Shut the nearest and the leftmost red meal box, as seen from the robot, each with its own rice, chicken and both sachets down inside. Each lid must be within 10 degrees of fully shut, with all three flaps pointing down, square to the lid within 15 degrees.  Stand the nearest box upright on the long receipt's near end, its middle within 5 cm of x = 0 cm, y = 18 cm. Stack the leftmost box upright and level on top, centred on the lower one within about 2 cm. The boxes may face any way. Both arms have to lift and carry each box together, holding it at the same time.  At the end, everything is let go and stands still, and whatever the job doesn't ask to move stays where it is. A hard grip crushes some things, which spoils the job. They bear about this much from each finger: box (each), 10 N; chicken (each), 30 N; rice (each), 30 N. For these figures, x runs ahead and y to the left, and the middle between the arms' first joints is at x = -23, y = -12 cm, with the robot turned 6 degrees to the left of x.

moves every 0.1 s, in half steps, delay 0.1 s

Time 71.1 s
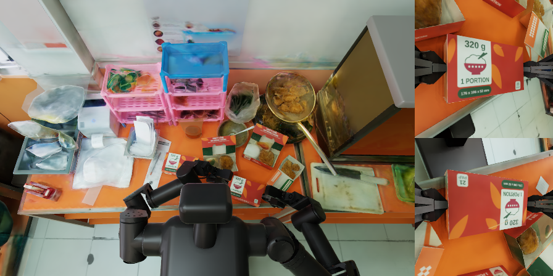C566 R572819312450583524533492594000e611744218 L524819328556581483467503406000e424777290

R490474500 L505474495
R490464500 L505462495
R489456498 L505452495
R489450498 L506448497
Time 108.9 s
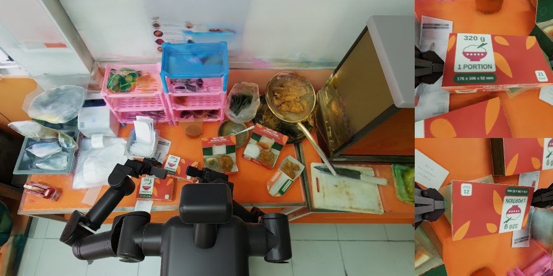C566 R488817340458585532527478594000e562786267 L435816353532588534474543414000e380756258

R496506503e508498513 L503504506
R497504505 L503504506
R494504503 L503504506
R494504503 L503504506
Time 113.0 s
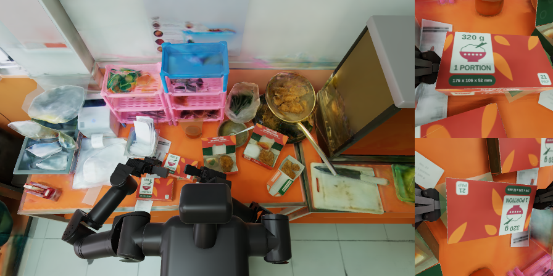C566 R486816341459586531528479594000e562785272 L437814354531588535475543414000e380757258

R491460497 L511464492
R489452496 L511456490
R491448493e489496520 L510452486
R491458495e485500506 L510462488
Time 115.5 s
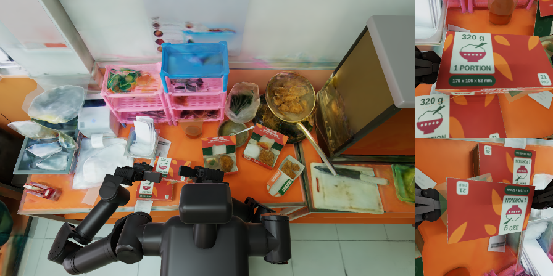C566 R479802336453584525514479597000e558784277 L428800342525588540487544411000e377749243

R476496488501490504500 L496500472500496498500
R475496486501490504500e500496512 L496500472500496498500
R473494486500492502500e498496514 L495500470499496496500
R475494486500490502500 L495498470499496496500
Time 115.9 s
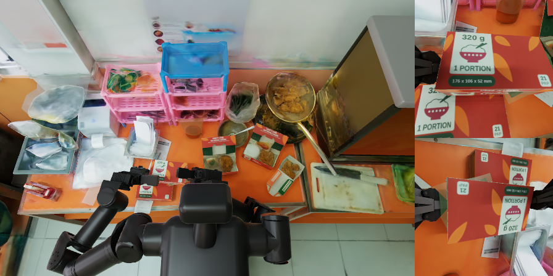C566 R475802334450584523509479597000e558784277 L424800338523588541492544410000e378748236

R473496486501490504500 L493498471500496498500
R473496486501492504500 L495500470500496498500
R475496486500492502500 L496500472500496498500
R473496482500492502500e494496511 L494500475
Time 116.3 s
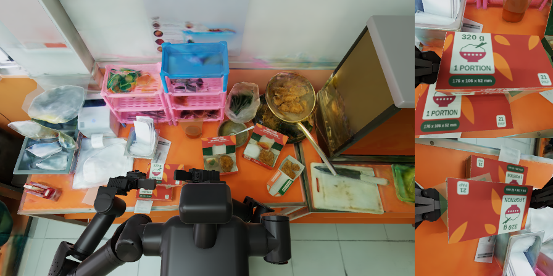C566 R472802331448583520505479598000e558783278 L421800333521588542496544410000e381748228

R473496480500494502500e493498509 L494498475501500496500
R473494480501494504500 L494498475499500496500
R471494480501494504500 L492500475500498498500
R470496478501494504500 L492498475
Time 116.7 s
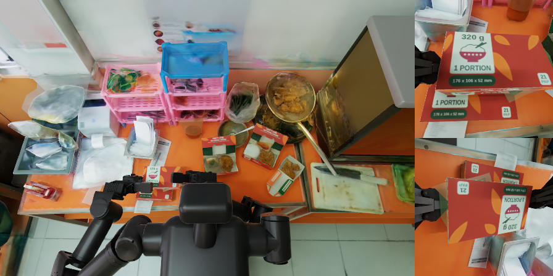C566 R468802329447583519502479598000e556783278 L417800328520588542498544410000e384747222

R470498478 L492498475500500498500
R477498483 L499498482
R477496483 L499498482
R475496480 L497498480
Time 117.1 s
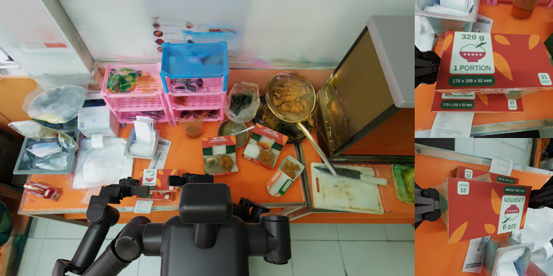C566 R464802326446582518501479598000e554784277 L413800325519588543499544410000e386745217

R472496476 L493500481
R474496478498496502500 L495500483
R477496481 L497500484
R479496483 L499500484
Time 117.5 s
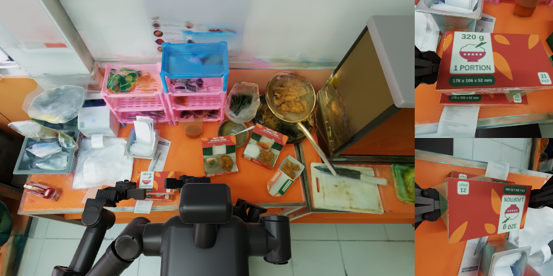C566 R461802323446582518500479598000e551784277 L410800321519589542499543410000e388743213

R479496485 L500498488
R484502486 L503502491
R486506488 L507508493
R488508490 L507510493
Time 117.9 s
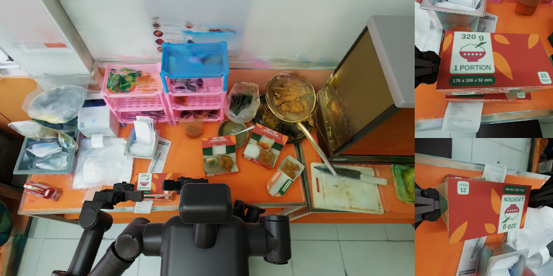C566 R459802321445582518500479598000e550784276 L408801320519589542499543410000e389742211

R488506490 L507510495
R489504492 L509508494
R491504493 L510506496
R491504495 L512508498
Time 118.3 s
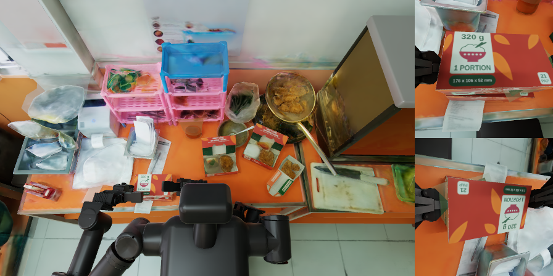C566 R458804320445582518500479598000e550784274 L407803319519589542499543410000e390742210

R493504497 L512508498
R495504497 L512506500
R495504497 L512504500
R497504496 L512504500
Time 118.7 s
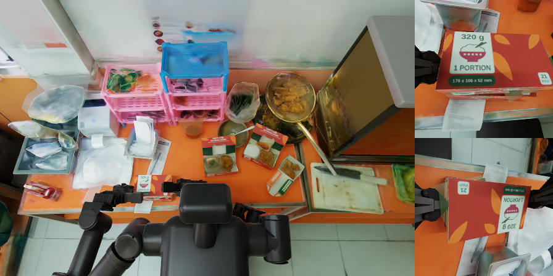C566 R458805320445582517500479598000e550784273 L407804318519589542500543410000e390742210

L512504500
R500500498 L510502500
L508500499
R502500498 L506500499
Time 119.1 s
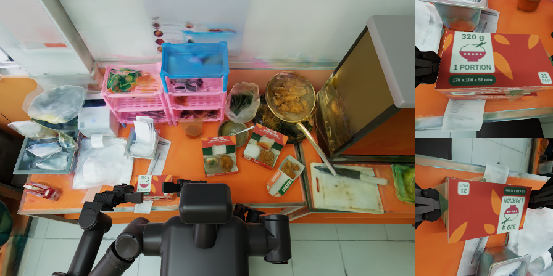C566 R458806320445582517500479598000e550785273 L407805318519588542499543410000e390742210

R502500500 L502500500
R502500500 L500500500
R504498499 L498500500
R504500501e511498506 L496500501
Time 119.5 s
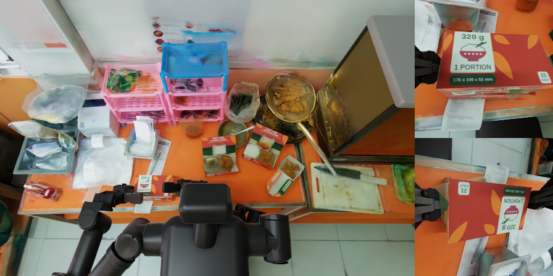C566 R458806319445582517499479598000e551785273 L407805318521588542499543410000e390742210

R504502501 L494500501
R505500503 L494500501
L496500501
hold
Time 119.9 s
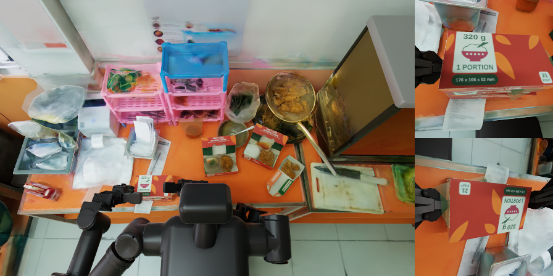C566 R459806319445581517499479598000e552785273 L406804318521588542499543410000e390742210

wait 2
R506500501500500500540 L492498501502498498540
R512498502500500502540 L484496503500498498540
R531456501500500500540 L464456500500500500540
R549418502500500500540 L451416500500500502540
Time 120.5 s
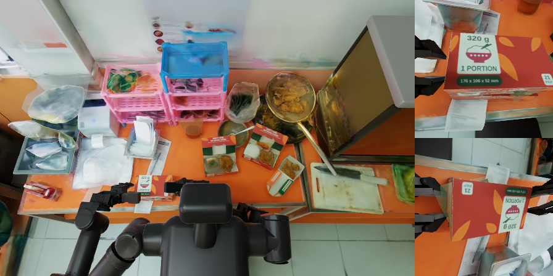C566 R461804319445582516499480598034e553784274 L404803318522588542500543410034e389741210

R528434508504500501540 L460440502503498504540
R507478509504500501540 L486480502502500502540
R500500500502498500538e499502492 L500500498500500500538
R500500500500500500525 L498500500500500500525
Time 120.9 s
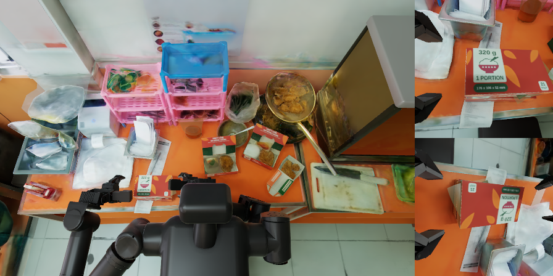C566 R466795320444581517499479598088e556782281 L399794319521588543499544410088e389740210

R500502500498502500512 L500500500500500500512
hold
hold
hold
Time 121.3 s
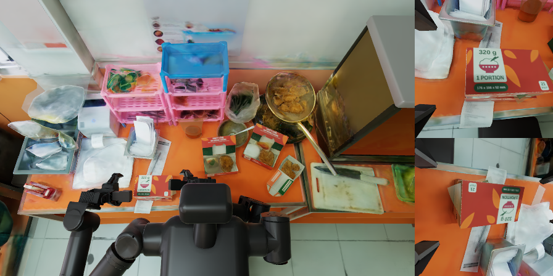C566 R466795320444581517500479598107e556783280 L399794318521588543499544410107e389740210

hold
hold
hold
hold
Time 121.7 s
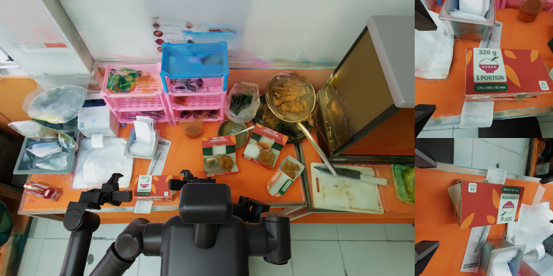C566 R466795320444581517500479598107e556783280 L399794318521588543499544410107e389740210

hold
hold
hold
hold
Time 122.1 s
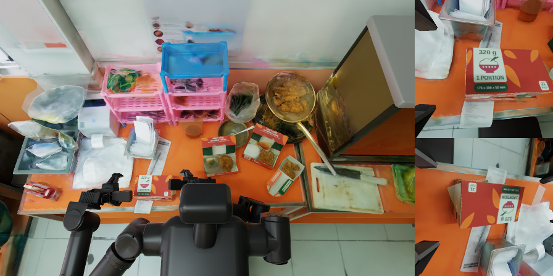C566 R466795320444581517500479598107e555783280 L399794318521588543499544410107e389740210

hold
hold
hold
hold
